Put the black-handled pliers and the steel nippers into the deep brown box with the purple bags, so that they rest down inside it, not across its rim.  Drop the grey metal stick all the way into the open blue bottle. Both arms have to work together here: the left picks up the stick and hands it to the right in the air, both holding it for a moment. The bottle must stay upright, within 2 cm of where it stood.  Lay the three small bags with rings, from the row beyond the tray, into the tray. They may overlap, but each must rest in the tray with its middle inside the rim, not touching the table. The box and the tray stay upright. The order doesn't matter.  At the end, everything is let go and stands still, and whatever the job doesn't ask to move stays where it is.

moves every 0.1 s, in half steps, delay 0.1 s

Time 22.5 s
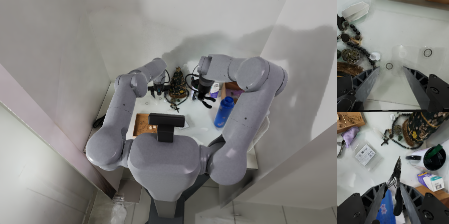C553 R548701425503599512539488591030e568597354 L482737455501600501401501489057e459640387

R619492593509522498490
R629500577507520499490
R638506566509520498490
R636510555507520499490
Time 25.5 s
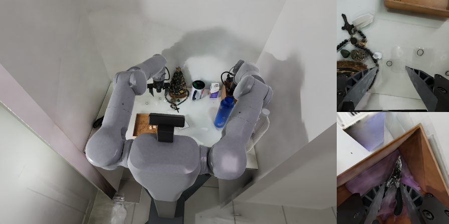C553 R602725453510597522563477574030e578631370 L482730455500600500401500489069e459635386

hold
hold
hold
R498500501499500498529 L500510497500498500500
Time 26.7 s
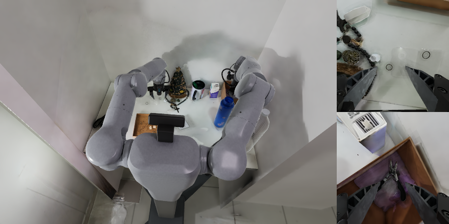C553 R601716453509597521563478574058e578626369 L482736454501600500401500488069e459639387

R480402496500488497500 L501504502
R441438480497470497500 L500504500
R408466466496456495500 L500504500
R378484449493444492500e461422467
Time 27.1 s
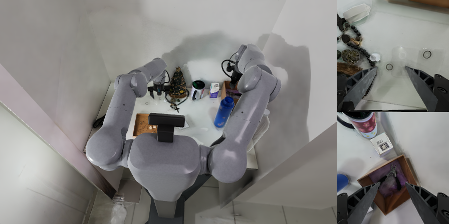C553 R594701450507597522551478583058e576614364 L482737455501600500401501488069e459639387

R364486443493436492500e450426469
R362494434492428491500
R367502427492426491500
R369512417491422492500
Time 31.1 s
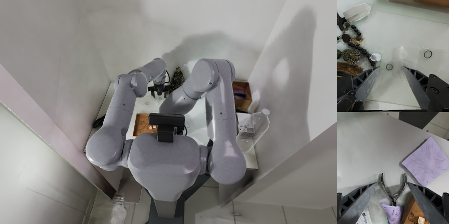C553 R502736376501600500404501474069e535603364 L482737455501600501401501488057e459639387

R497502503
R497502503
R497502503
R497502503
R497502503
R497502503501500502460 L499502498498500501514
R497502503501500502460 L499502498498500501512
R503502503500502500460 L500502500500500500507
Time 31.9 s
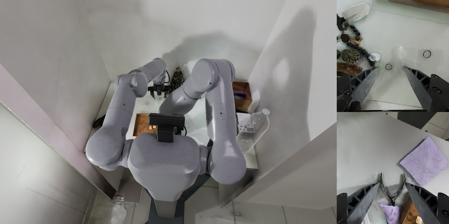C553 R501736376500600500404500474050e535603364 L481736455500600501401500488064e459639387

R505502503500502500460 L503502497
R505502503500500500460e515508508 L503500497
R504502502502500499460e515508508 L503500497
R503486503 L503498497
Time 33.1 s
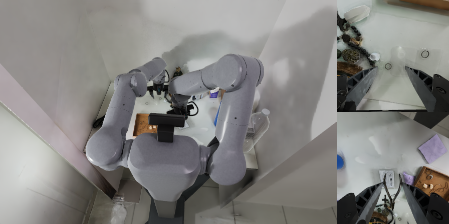C553 R517712396504600503406505466042e552593355 L481735455500600500401500487067e459639387

R592464616507494499490 L502482509
R596466615507492499490 L502484509
R598468611506492500490 L502484506
R606474602506494500490e546534513 L502486506
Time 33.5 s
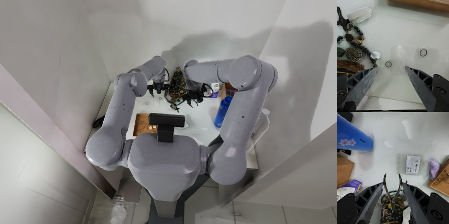C553 R536705419507599509410510458042e564598357 L481734455500600500401500487067e459638387

R612478597508494501490e536532511 L502486506e489498502
R628484582507492496490 L502488506500500497500e489498502
R633488573507492496490 L504488505
R636496557507494499490e520520504 L501490504
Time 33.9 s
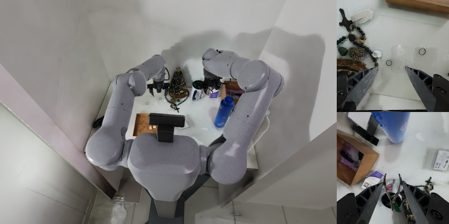C553 R560700437509599514414514451042e573605360 L481732456501600500401501488067e458638387

R641500548507492499490e498508507 L501490504
R652500533506492492490 L501490504
R644502527508492493490 L501490504
R618508515506494498490 L501490504
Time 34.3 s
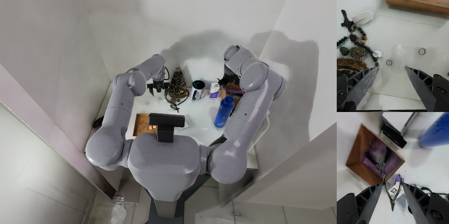C553 R587700446509598520418518445042e576609361 L482731456501600499401501488067e458638387

R600508509504496499490e511524509 L501490504
R566504507e501516510 L501492504
R546502505 L501492504
R517500504 L501492504
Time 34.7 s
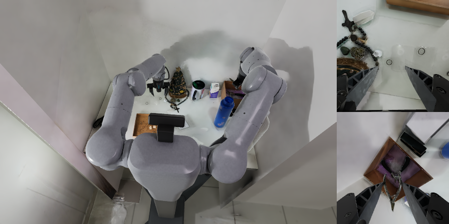C553 R604702448509597522420520444042e579614362 L481731456501600500401501487067e458638387

R507500502 L501494504
L500496503
hold
hold
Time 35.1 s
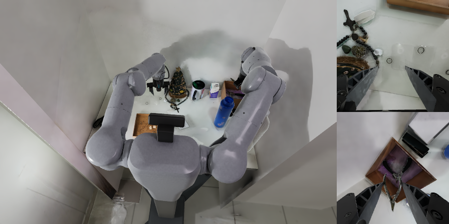C553 R605702449509597522420520444042e579615363 L481730457501600500401501487067e458638387

hold
R502508499 L503510500
R502518499 L504520502
R502540496 L503526500
R499558496 L502528499502500499500
R496568495 L500522500
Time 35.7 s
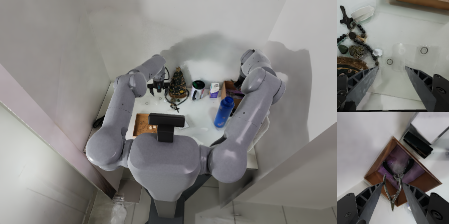C553 R606706449510597523420521444042e580616364 L482733457502600500401502487067e458640387

R496568495 L499518498
R496554495 L497514500
R497542497e492516512 L500512500
R497528500e491510511 L500508500
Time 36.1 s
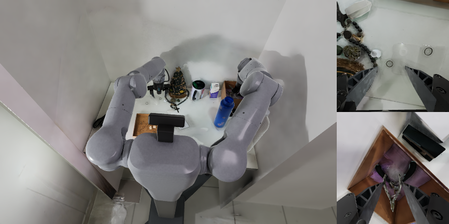C553 R606718448509597522420520444042e581622366 L482736457503600500401503487067e458642387

R502522499 L501506502
R500510500 L500506500
R498504501 L500506497
L500504497
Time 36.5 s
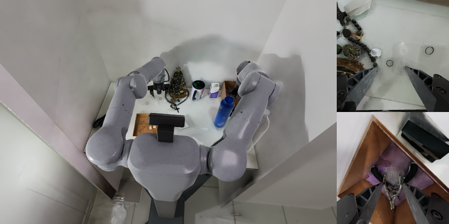C553 R606722448509597522420520443042e580623367 L482736457503600501401503487067e458643387

L500504497
L500504497
L500504497
L500504497
L500506497
R500500500502500499524 L499504498498502501495
R500498500502500499524 L499504498498502504495
R499498498500498500521 L500504497500500503495
R500496500500500500505 L503504497500500500495
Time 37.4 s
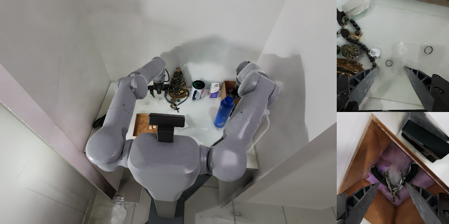C553 R606722448510597523420521443062e580623367 L482737457501600501401501487063e459644387

R502482499 L500504497499500498495
R499468498 L500504497497500500495
R495432497 L500504497498500501495
R493404492 L502504499500500500495
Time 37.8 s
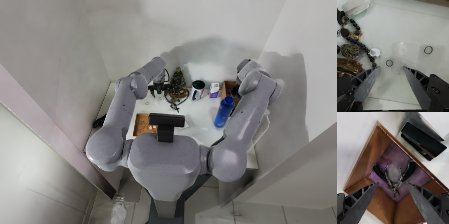C553 R605717448509597522420520444064e579620366 L482737457501600501401501487058e459644387

R495396497 L503504497500500500495
R495406497e476448481 L502504496500500500495
R497436497e477464488 L502504496500500500509
R499456498 L502504496
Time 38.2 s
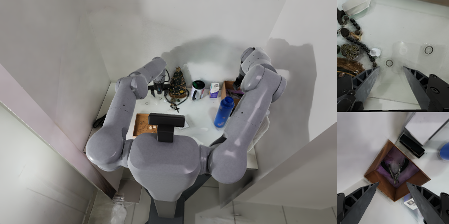C553 R604700447509597522420520444064e577611362 L482737457501600501401501487057e459643387

R499482498 L502504496
R502492499 L500504497
L500504497
L500504497
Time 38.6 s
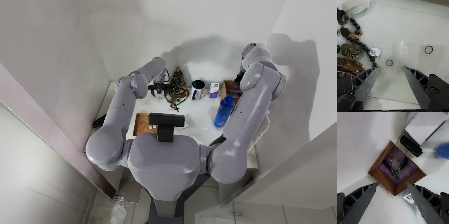C553 R603696447509597523420521444064e575608361 L482737457501600501401501487057e459643387

L500504497
L500504497
L500504497
L500504497
L502504496
L501490489
L500476482
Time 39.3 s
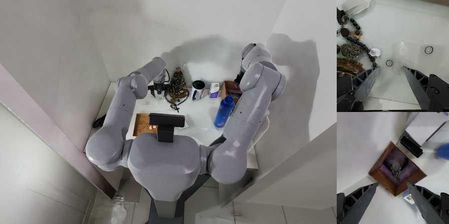C553 R604695446510597523420521444064e575608361 L482737457501600501401501487057e459641387

L495456457497504500500
L492440441
L489452420500506500500
L489470410501508502500
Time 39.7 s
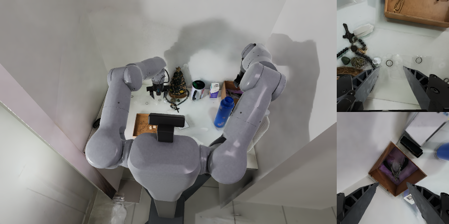C553 R604696446510597523420521444064e575608361 L481730447501600500401501489057e454627384

L488484400498508501500
L489486401500508500500
L491488403500508500500
L489488401500508500500
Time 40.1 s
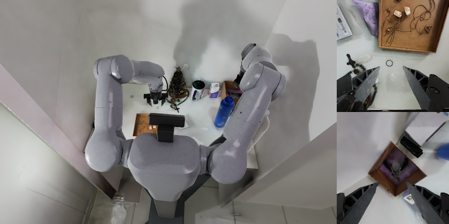C553 R604696446510597523420521444064e575608361 L479727428500600500400500494057e449610378

L491492403500508500500
L490494406498508501500
L492508417497508500500e500470476
L494522429500506500500e507484486
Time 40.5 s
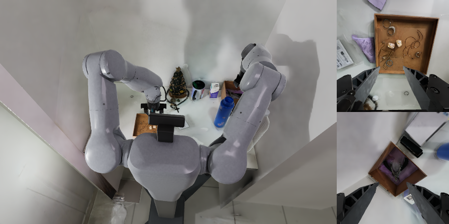C553 R604696446510597523420521444064e575608361 L477727409500600500400500499057e445602371

L492528454
L498524473
L499512493
L497504497
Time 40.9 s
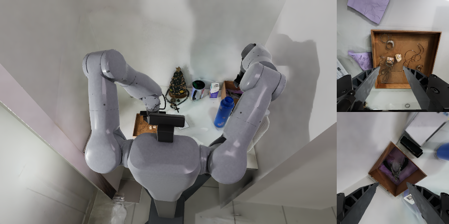C553 R604696446510597523420521444064e575608361 L476731401500600500400500500057e446601370

hold
hold
hold
L501500502500500500515
L501498502500500500515
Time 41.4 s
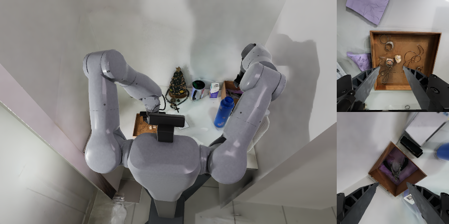C553 R604696446510597523420521444064e575608361 L476731400500600500400500501059e446601371

L500484506500500500510
L498470510
L487472543
L475480572
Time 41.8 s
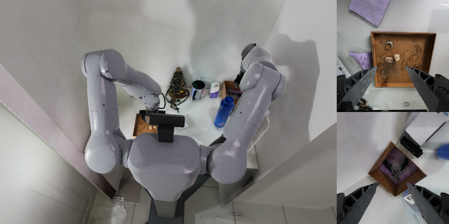C553 R604696446510597523420521444064e575608361 L476728402500600499400500501071e445600370

L460494610502496499500
L453508633
L450514638502494499500
L451516634502494499500
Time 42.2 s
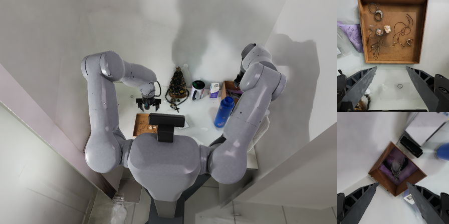C553 R604696446510597523420521444064e575608361 L468727423500600500400500501071e443606375

L459512612
L466512592500494500500
L478508561
L487506540
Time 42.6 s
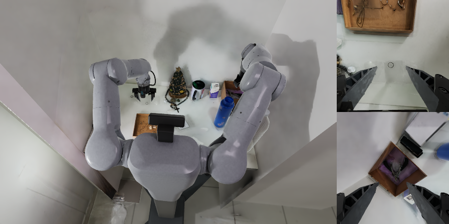C553 R604696446510597523420521444064e575608361 L460729444501600500400501497071e442619382

L496504517
L498502507
hold
hold
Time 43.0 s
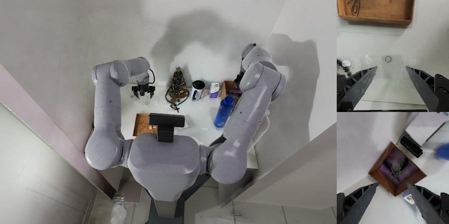C553 R604696446510597523420521444064e575608361 L459730447501600500400501497071e443622383

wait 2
L502506499
L500512500
L500518500
L500520500
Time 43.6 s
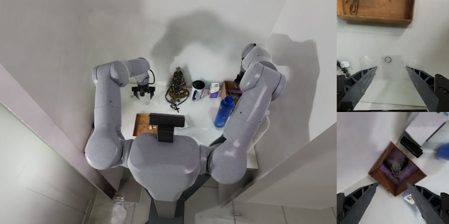C553 R604696446510597523420521444064e575608361 L459731447501600499400501497071e443623384

L500518500
L500516500
L501514502
L501514502
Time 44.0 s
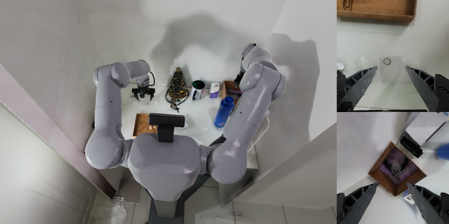C553 R604696446510597523420521444064e575608361 L459735447500600499400500497071e443625384

L501512502
L501510502
L501506502
L502506499
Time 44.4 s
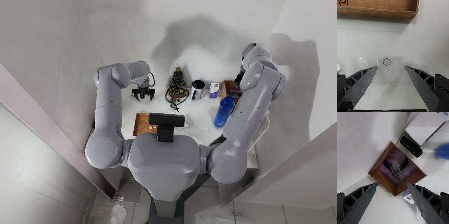C553 R604696446510597523420521444064e575608361 L459737447501600500400501497071e443627385

L502506499
L500506497
L500506497
L500506497
L500506497
L500506497
L500506497
L500506497
L500506497501500502495
L500506497501500502495
L500504494500500500495
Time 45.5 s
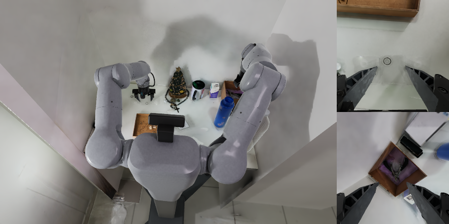C553 R604696446510597523420521444064e575608361 L459737448501600501400501497069e443627385

L499506496500500500495
L499506496498500501495
L496504495498500501495
L496504495498500501495
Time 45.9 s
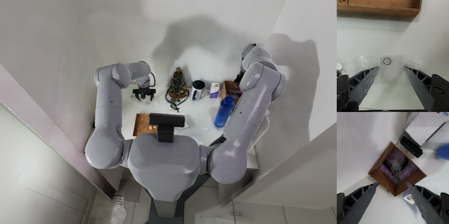C553 R604696446510597523420521444064e575608361 L460737448501600501400501497063e443627385

L496506495498500501495
L496506495498500501495
L496504495498500501495
L496504495498500501495
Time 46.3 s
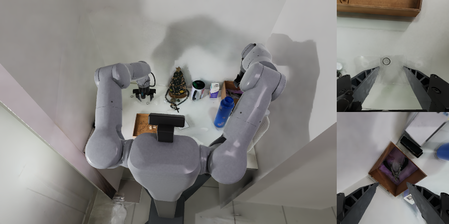C553 R604696446510597523420521444064e575608361 L460737448501600501400501497059e443627385

L496506495498500501495
L495492488498500501509
L493478480
L495458454
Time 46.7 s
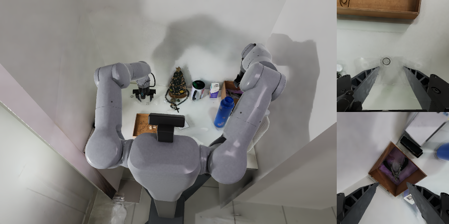C553 R604696446510597523420521444064e575608361 L459736446500600500400500497059e443625384

L496442437
L499456416500502500500
L500474408
L499488398500504500500
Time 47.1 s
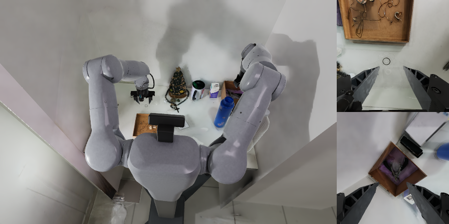C553 R604696446510597523420521444064e575608361 L459728433500600501400500498059e439611378

L501490399
L502492398499502498500
L502492398497502500500
L504492400498504501500e497458460
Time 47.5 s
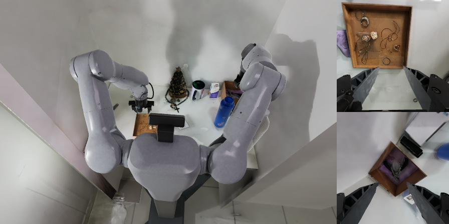C553 R604696446510597523420521444064e575608361 L460727413500600501400500500059e435601370

L502496401e502460462
L500510413
L499526422
L498528449
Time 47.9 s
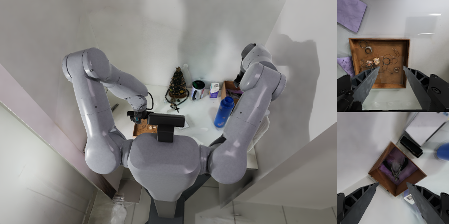C553 R604696446510597523420521444064e575608361 L460728396500600501400500501059e435596364

L497524469
L498514489
L499506493
hold
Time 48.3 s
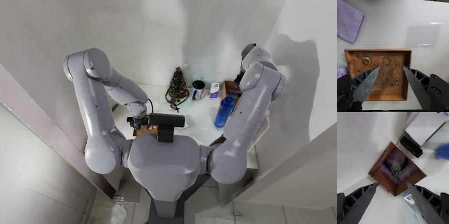C553 R604696446510597523420521444064e575608361 L460731390500600500400500501059e435597365

hold
L500500500500502500514
L500500500500502500512
L498486501500500500507
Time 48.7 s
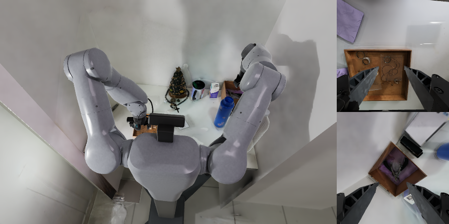C553 R604696446510597523420521444064e575608361 L460731390500600500400500502067e435597365

L498474504
L489470536500502500500
L478474561500504500500
L465488604504504499500
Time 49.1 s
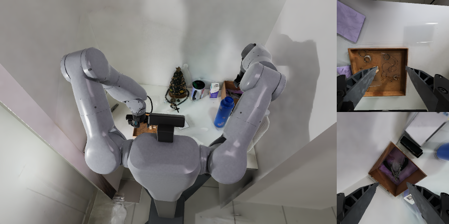C553 R604696446510597523420521444064e575608361 L458727393500600499400500504070e434596364

L458502623502506499500
L450510632500506500500
L450510635502504499500
L450510635502504499500
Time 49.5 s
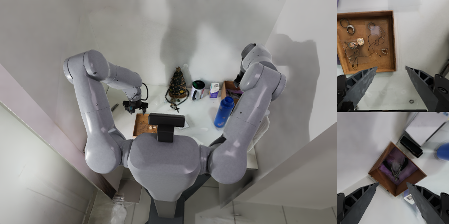C553 R604696446510597523420521444064e575608361 L450727417500600499400500509070e431603370

L451510637503506500500e510574552
L455510628503506500500e517578551
L455510620501506502500
L463510598
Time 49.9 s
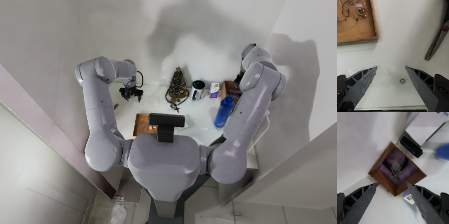C553 R604696446510597523420521444064e575608361 L441728443501600500401501514070e433617379

L474508577500502500500
L482506552
L477502541502504506500
L483502520502502506500
